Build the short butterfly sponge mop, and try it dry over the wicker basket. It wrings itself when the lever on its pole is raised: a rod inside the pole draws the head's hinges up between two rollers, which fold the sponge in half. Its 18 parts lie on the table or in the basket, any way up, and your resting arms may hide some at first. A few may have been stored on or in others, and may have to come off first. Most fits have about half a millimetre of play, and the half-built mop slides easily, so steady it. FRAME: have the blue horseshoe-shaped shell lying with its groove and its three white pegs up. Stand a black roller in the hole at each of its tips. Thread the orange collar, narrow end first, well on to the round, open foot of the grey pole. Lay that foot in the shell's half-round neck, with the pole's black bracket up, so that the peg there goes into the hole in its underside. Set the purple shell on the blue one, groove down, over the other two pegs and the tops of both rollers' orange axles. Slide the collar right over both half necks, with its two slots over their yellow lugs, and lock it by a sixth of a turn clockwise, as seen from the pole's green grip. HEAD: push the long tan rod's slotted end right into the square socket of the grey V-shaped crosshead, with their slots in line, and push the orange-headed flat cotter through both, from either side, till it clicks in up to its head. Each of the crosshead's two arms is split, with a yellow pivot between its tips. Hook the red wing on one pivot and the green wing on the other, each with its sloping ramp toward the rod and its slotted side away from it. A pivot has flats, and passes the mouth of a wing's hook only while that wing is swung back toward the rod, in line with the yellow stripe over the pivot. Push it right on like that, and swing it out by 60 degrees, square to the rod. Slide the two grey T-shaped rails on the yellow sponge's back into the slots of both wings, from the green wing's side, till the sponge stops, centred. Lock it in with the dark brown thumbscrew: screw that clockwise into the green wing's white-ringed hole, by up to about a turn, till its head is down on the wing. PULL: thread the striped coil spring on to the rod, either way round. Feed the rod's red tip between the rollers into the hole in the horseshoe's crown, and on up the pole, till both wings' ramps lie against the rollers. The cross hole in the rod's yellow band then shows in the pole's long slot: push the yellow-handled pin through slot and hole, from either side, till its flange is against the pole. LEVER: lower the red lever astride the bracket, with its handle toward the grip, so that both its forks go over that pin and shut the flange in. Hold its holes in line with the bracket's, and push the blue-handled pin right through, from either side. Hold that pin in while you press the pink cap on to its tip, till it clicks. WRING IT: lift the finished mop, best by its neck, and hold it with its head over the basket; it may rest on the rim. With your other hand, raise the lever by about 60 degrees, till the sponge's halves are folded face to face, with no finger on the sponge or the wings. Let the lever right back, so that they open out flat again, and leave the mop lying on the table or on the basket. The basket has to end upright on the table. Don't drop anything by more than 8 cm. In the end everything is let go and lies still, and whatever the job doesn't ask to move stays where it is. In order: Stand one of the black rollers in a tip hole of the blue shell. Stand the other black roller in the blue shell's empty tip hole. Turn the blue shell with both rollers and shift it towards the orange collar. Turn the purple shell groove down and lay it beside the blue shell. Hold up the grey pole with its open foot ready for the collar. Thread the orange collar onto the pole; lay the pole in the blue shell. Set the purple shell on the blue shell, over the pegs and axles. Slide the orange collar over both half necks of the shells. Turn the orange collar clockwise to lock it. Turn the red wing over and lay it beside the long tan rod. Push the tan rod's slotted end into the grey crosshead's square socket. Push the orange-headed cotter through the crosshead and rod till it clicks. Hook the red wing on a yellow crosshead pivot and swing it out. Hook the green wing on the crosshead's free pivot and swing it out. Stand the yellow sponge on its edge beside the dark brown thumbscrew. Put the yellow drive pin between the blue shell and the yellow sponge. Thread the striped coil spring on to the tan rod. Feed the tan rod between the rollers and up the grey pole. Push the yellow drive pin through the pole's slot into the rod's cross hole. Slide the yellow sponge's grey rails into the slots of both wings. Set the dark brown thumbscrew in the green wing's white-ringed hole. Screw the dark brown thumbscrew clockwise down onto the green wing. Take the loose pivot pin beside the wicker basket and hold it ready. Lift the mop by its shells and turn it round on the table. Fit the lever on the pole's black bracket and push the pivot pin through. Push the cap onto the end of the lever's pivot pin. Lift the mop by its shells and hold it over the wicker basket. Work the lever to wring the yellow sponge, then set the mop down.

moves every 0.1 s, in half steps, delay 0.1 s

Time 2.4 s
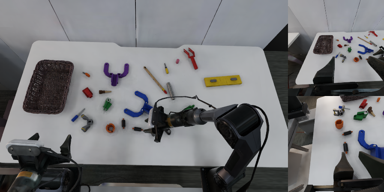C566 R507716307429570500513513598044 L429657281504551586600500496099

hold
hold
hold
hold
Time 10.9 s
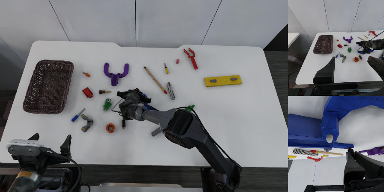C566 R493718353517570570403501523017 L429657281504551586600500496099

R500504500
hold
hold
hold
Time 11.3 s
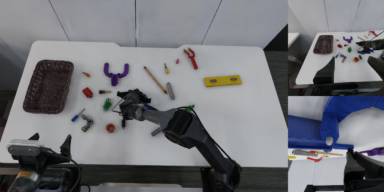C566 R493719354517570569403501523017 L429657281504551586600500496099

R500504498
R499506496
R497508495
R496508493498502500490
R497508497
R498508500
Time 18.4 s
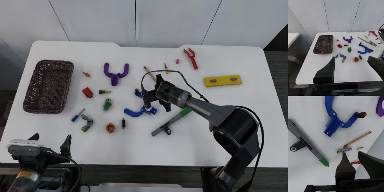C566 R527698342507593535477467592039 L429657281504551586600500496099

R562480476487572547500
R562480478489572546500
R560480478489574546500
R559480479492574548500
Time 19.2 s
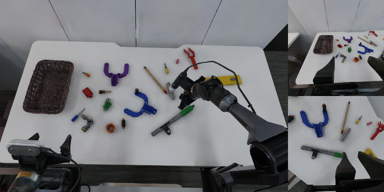C566 R552689336487594532565484574039 L429657281504551586600500496099

R556478486499574544500
R534488489500550531500
R511498493499526519500
R497504497498510509500
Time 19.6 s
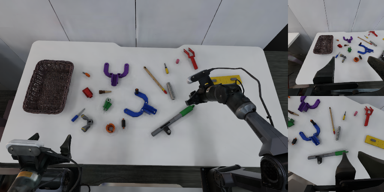C566 R561685333482591537588499547039 L429657281504551586600500496099

R495506497497504505500
R493506498
R493508498
R495506497
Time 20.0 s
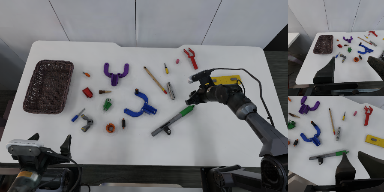C566 R561685333481591537589500545039 L429657281504551586600500496099

R498506499
R498506500
R498504500
hold
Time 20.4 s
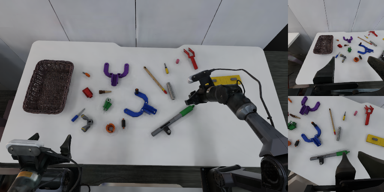C566 R560685333480591537590501545039 L429657281504551586600500496099

hold
hold
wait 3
L498482550480498501500
L497462602459496500500
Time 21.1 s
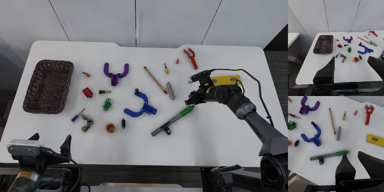C566 R560686333480591537590502544039 L429657282504553585600500496099

L499460639451496500500
L498468653452496500500
L521476606480496485460
L544474559504496468460
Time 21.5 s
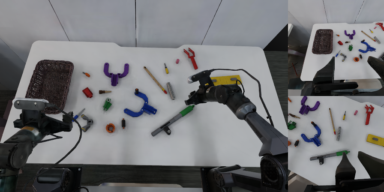C566 R560686333480591537590502544039 L429652304503576565600498498084

L573508529519496446460
L596538521528498431479
L606566518520496427492
L606570518515494428500
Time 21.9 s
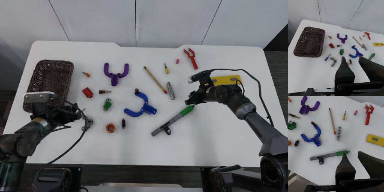C566 R560686333480591537590502544039 L441656307521567571596472498044

L602566519502488427500
L598566520492482428500
L596574521491494463500
L594578519498508499500
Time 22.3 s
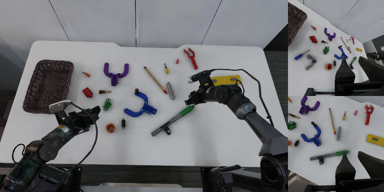C566 R560686333480591537590502544039 L461670310544554572576435502044

L580576504497504513500
L546560494496498516500
L534578479486484516500
L530592465493490539500
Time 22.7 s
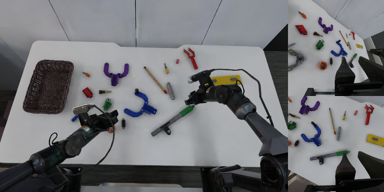C566 R560686333480591537590502544039 L473682309542559569581441502044

L534602454503500561500
L528598458513504575500
L526588464518504576500
L517598485511490551500
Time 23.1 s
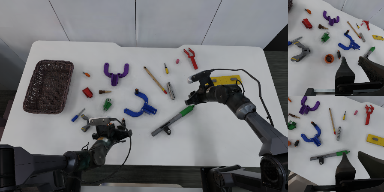C566 R560686333480591537590502544039 L479698302522569569595470500044

L507612504502476524500
L501578510499478504500
L502536508500488498500
L504506507
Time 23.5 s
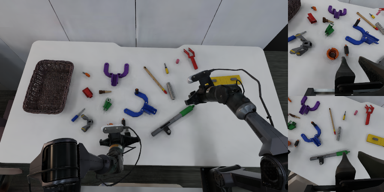C566 R560686333480591537590502544039 L480714301504571570599486508044

L503500505
L503500505
L503502503
hold
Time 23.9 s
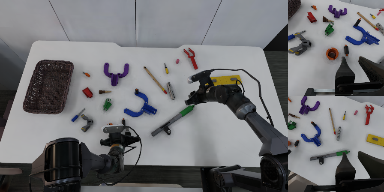C566 R560686333480591537590502544039 L480715301504571570599486509044

hold
hold
hold
hold
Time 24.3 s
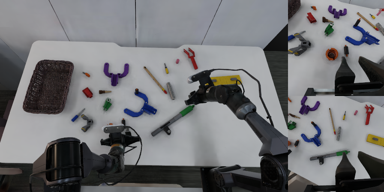C566 R560686333480591537590502544039 L480715301504570571599486509044

L498514517502498500487
L499524529502498500487
L500526533501500498494
L503524528
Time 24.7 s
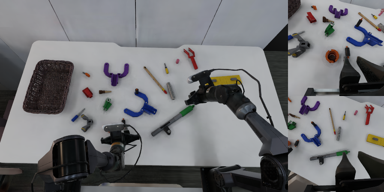C566 R560686333480591537590502544039 L480717304503570571599486510032

L502522524
L503518520
L502512514
L503510512
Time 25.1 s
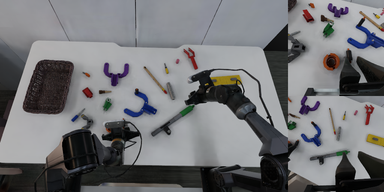C566 R560686333480591537590502544039 L480721308504570571598485509031

L503510512
L501512512
L501512512
L501510510
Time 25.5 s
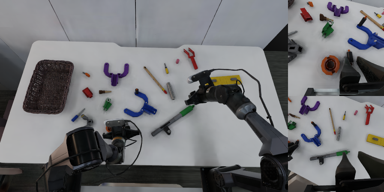C566 R560686333480591537590502544039 L480723310504570571598485509031

L500506506
L501502504
hold
hold
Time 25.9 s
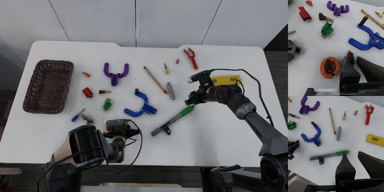C566 R560686333480591537590502544039 L480724311504570571598485509031

hold
L498500500502500501469
L498500500502500501469
L498500500500500500484
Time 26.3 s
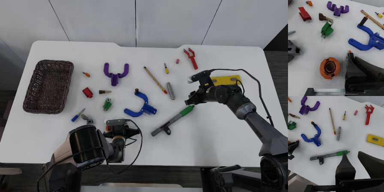C566 R560686333480591537590502544039 L480724312504569572599486509017

L500500498500500500485
L500500498500500500485
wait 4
L498474500498498499490
L498448500497496497490
L500450506484482479490
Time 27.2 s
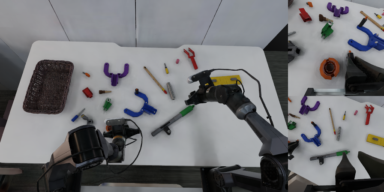C566 R560686333480591537590502544039 L481722312504569572598484509017

L497466511470468462490
L498484515460460448490
L506490517458458443490
L509492518458456441490
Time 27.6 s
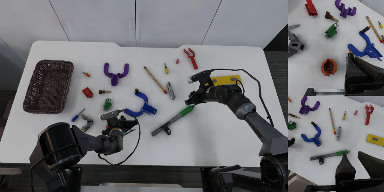C566 R560686333480591537590502544039 L479716315506578562590469530017

L513490519458456441490
L515488519456456441490
L515488519456458441490
L516486521454458440490
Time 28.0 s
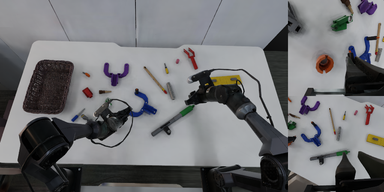C566 R560686333480591537590502544039 L479716319518587546565455561017

L518484522454458440490
L520480522452460440490
L521482519448462441490
L519486516444468442490
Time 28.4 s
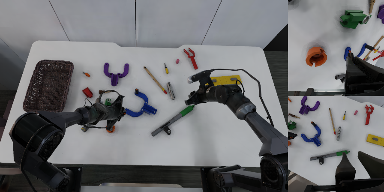C566 R560686333480591537590502544039 L479714324536588531530458585017

L516488514444470442490
L517488516442474443490
L515486519442476443490
L516502513455482454490
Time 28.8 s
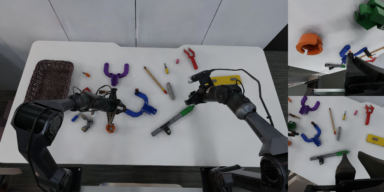C566 R560686333480591537590502544039 L480714328558580514502482598017

L514520505469490469490
L512516499485496481490
L513502501495500487490
L513490501499502490490
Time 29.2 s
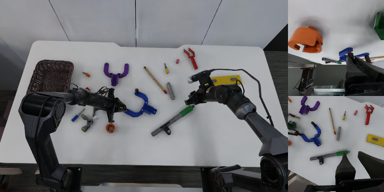C566 R560686333480591537590502544039 L480718329568573505492500600017

L511490501500502492490
L511490501500502494490
L511490501500502494490
L508492500
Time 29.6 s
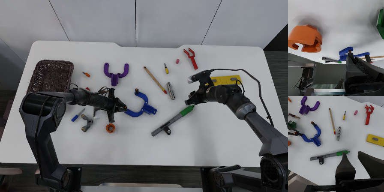C566 R560686333480591537590502544039 L480717329569572505493500600017

L506494499
hold
hold
hold
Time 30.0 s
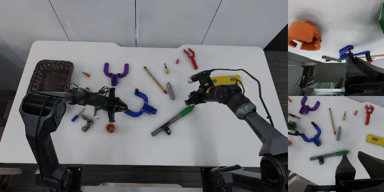C566 R560686333480591537590502544039 L481716329571571505493500600017

hold
L498502500
L496502499500500502490
L498506499
L498508499
L498512499
L498514499
L498516500
L498518500
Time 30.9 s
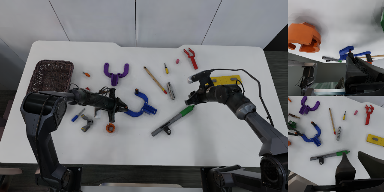C566 R560686333480591537590502544039 L481717329571570505494500600017

L498514500
L496512501
L496512501
L496512499
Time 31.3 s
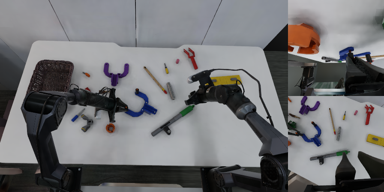C566 R560686333480591537590502544039 L482718330571570505493499600017

L496510499
L496510499
L496510499
L496510499
L496510499
L496508499
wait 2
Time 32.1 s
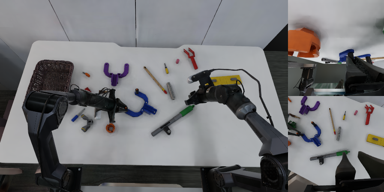C566 R560686333480591537590502544039 L481720330570571505493500600017

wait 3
L500498500500500500524
L500498500500500500524
L502496500500500500517
L504496499
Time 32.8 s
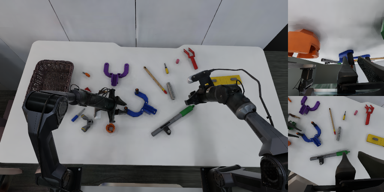C566 R560686333480591537590502544039 L481720330569572506492500600038

L503496497
L502496500
L502496500
L502496500
L502496500
L502496500
L502496500
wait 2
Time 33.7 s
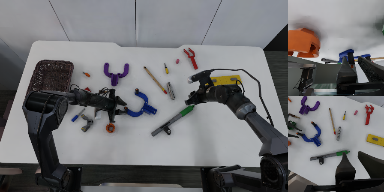C566 R560686333480591537590502544039 L481720330570571505492500600039

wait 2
R474514496500490498500 L492492500
R447530493497480497500 L481482499
R432538493495474495500 L477478498
R428542492495472495509 L472478497
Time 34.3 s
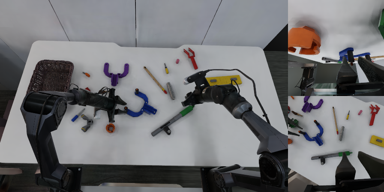C566 R555688332478591534587502550039 L480718330570571505493499600039

R426540494497470495509 L470480495
R425536499499470494500 L472480495
R426536501500468494505 L480488495
R423536499499468494505 L488496495
